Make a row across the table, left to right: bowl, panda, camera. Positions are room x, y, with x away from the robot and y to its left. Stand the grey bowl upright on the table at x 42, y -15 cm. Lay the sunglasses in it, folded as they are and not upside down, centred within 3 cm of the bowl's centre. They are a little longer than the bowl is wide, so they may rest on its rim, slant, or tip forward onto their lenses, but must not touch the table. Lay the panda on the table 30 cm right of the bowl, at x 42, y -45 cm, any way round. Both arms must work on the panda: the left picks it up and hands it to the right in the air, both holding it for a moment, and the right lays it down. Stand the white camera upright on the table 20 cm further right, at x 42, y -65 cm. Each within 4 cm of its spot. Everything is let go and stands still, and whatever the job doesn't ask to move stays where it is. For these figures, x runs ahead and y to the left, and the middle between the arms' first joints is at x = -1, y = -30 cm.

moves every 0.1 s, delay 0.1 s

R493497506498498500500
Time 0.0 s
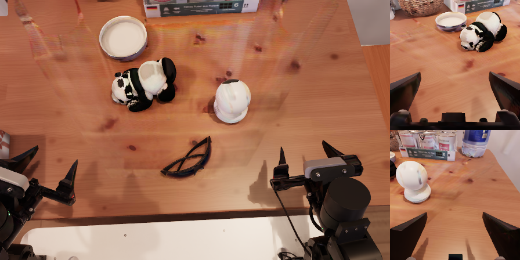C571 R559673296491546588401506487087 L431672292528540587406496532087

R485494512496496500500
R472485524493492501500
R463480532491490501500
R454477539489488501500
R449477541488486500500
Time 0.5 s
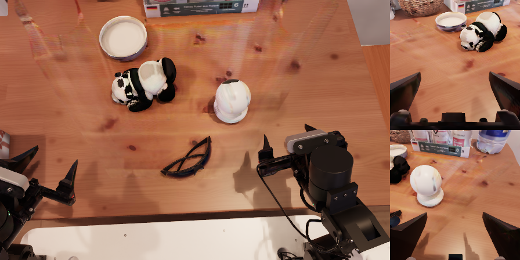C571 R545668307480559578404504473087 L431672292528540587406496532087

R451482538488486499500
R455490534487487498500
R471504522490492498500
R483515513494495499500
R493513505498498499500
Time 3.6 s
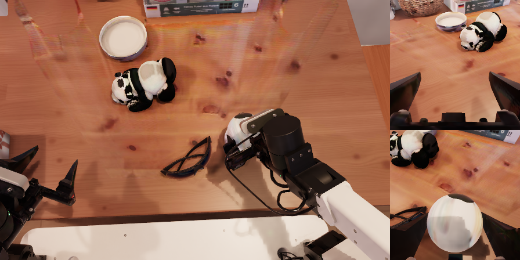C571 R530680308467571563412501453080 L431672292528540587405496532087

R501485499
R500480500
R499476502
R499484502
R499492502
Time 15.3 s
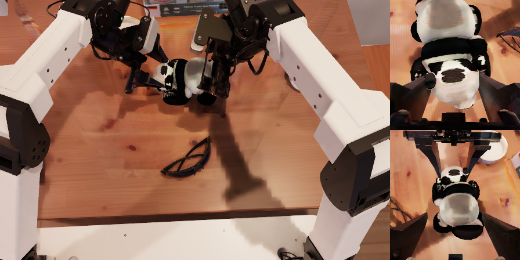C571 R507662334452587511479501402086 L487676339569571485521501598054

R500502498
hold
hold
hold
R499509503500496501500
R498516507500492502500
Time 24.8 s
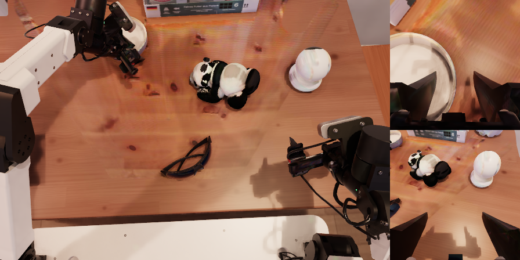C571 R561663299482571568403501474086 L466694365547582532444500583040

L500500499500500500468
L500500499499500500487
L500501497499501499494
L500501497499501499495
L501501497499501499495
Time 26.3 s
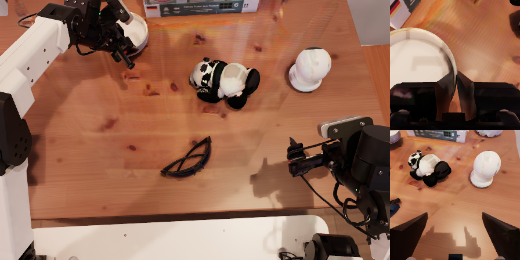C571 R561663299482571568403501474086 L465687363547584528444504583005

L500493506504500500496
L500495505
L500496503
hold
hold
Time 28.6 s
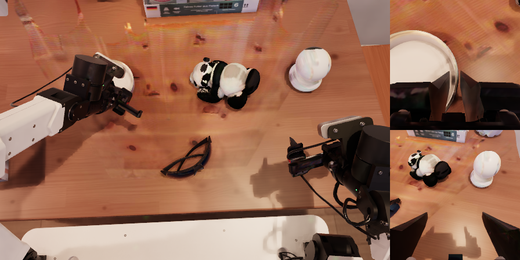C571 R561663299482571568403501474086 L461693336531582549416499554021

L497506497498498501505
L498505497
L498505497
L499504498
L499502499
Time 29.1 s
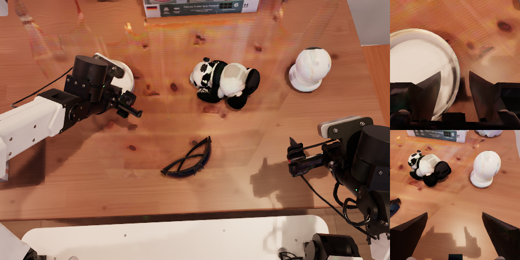C571 R561663299482571568403501474086 L460693336529582549415499552035

hold
hold
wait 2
L499489498
L497479495
L507468483498503501500
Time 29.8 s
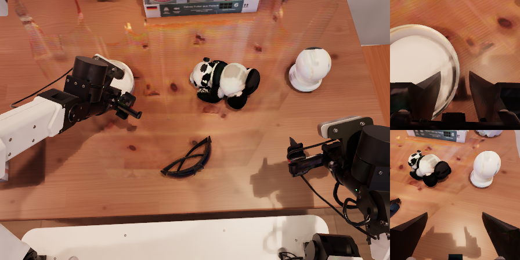C571 R561663299482571568403501474086 L460691334529583548415499552035

L517465472496506502500
L534475456493510504500
L543487448491511507500
L547494444490512508500
L546493445490511508500
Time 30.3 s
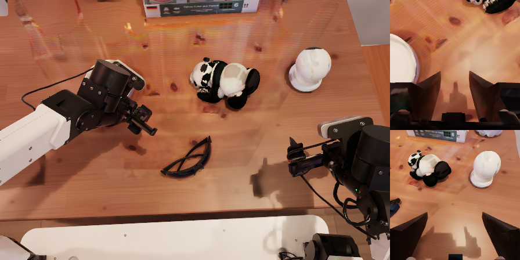C571 R561663299482571568403501474086 L474681318530588537423499564035

L545492447491511509500
L545494446491511510500
L541498449492510509500
L538501453493509509500
L524510472496506507500
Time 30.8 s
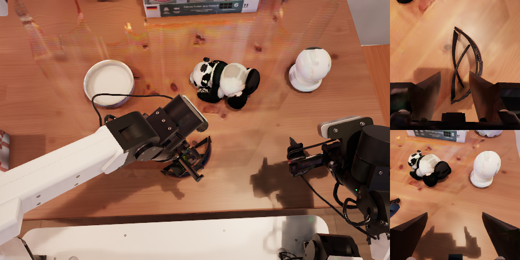C571 R561663299482571568403501474086 L498678294524595519437500578035

L512517487498503504500
L502513498
L502505500
hold
hold
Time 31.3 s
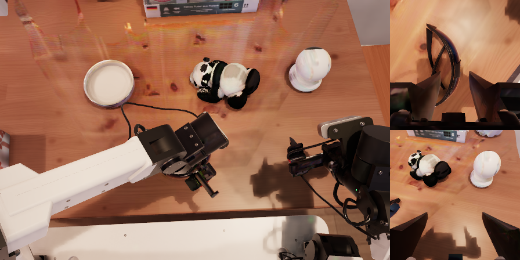C571 R561663299482571568403501474086 L503682289520597515441500580035

hold
L501506500
L501512500
L502519501
L504521501
L504518501
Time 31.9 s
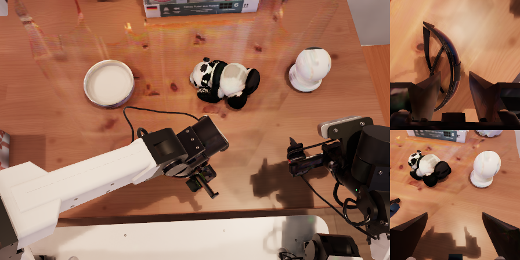C571 R561663299482571568403501474086 L503687289520597515441500580035

L503514501
L502507501
L500503501
L500500501500500500465
L500500500500500500465
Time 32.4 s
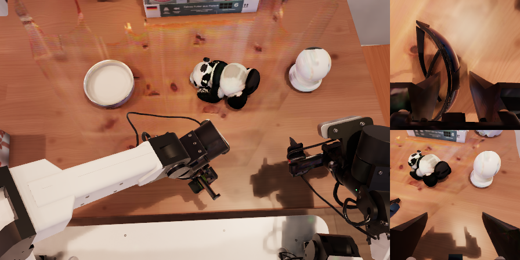C571 R561663299482571568403501474086 L504692289520597515441500581028

L500500500500500500478
L499500500500500500487
L499500500500500500487
L500500500500500500487
L500490500
L500479500
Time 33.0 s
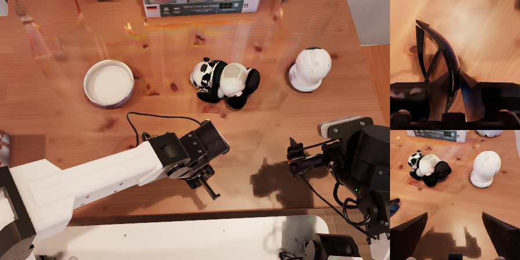C571 R561663299482571568403501474086 L504692289520597515441500581013

L500472501
L500471501
L498482500
L498492499
L499497500
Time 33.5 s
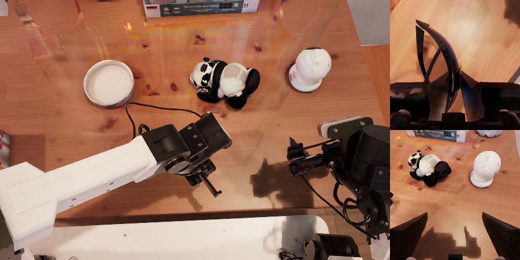C571 R561663299482571568403501474086 L504683289520597515441500580013

L500497500
L501497500
L501497500
L501497501
hold
hold
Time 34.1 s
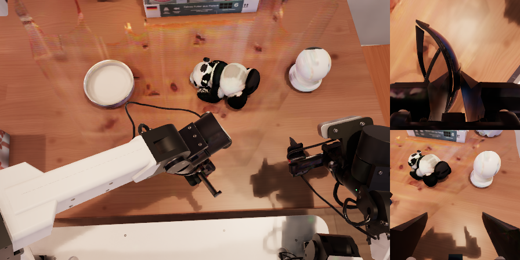C571 R561663299482571568403501474086 L504682289520597515441500580013

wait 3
L493499507
L485497515500499500490
L471494528500498500490
L462493536499498501490
L455492544499498501490
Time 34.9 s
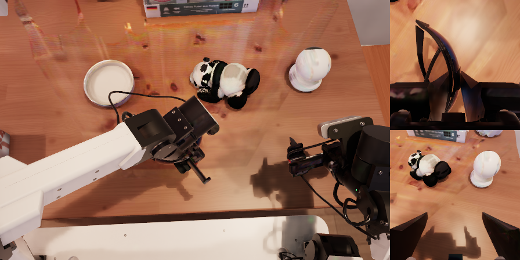C571 R561663299482571568403501474086 L497680297520597516438499579013

L453493546499498500490
L453494547500499500490
L453495547500499500490
L453498548499499500490
L453502547498499500490
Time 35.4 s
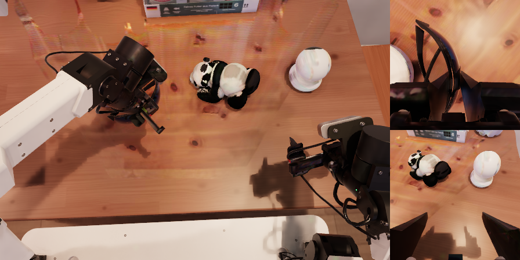C571 R561663299482571568403501474086 L470676323518597518433498574013

L455507545498499499490
L457510543
L474523526
L489534511498501499490
L502531501
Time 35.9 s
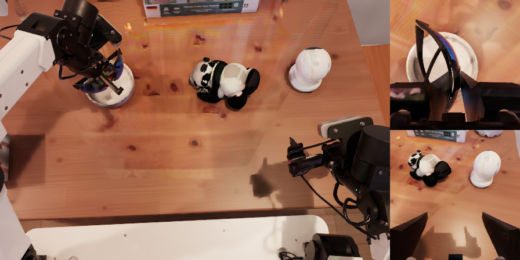C571 R561663299482571568403501474086 L453681339517597518430499572013

L504523500
L504512500500501499489
L504508499500501499489
L503506499499501499520
L502505499499501499520
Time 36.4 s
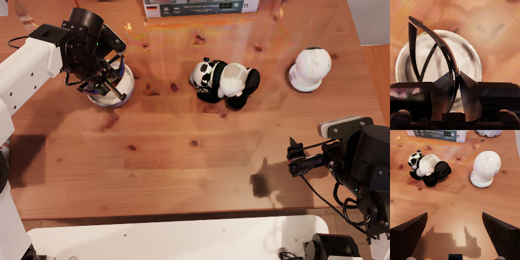C571 R561663299482571568403501474086 L453687339518597518431499572012

L502504499499500499516
L502504499
L502503498
L501503498
L501502499
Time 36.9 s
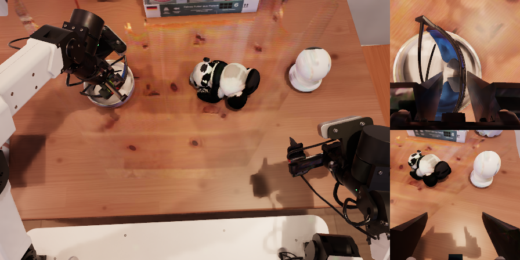C571 R561663299482571568403501474086 L453688339518597517431500573029

hold
hold
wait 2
L500489499
L499478499
L495463491501498499500
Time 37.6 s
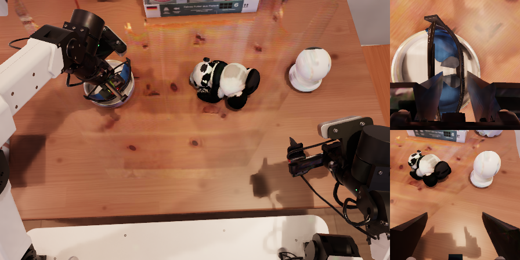C571 R561663299482571568403501474086 L454687339518597517431501573029

L492454482503495497500
L484463461507488494500
L479478444510482491500
L470484442514477489510
L465482451517475488510
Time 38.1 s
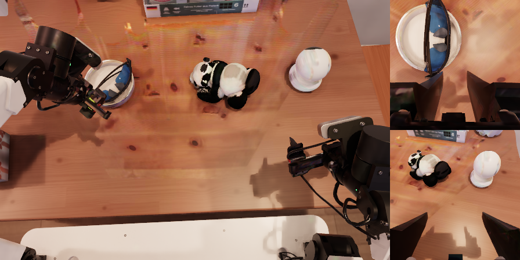C571 R561663299482571568403501474086 L447673321522593528421500561031

L454481460519475490525
L447482465519476492520
L444483473518478494531
L446485477516480495521
L460488484512486497520
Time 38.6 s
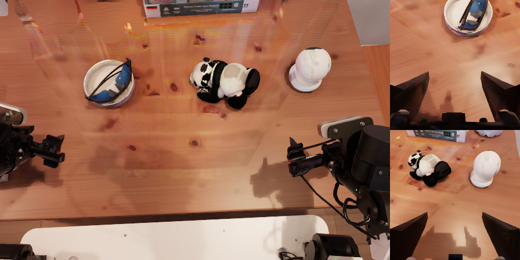C571 R561663299482571568403501474086 L424666301517578561403501526071

L472491488509492499511
L487495494505497500506
L495497498
L500498500
L500498500
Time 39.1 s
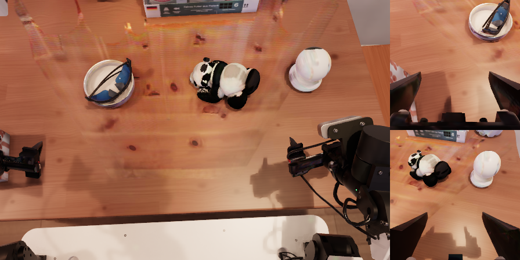C571 R561663299482571568403501474086 L415664297511571569401501515086

L499497500
L499497501
L499498501
L499498501
L499498501
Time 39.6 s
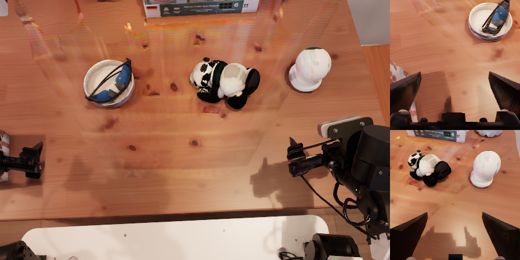C571 R561663299482571568403501474086 L415664296511571569401501515086

hold
hold
hold
hold
hold
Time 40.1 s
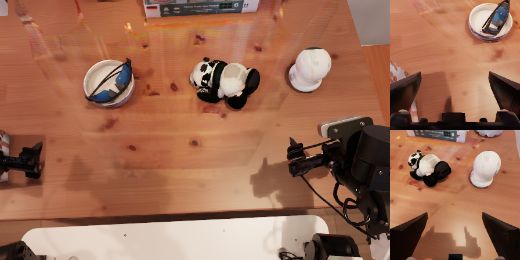C571 R561663299482571568403501474086 L415664297511571570401500515086

hold
hold
hold
hold
hold
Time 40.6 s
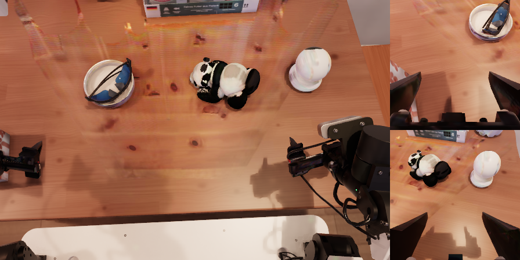C571 R561663299482571568403501474086 L415663297511571570401500515086

done
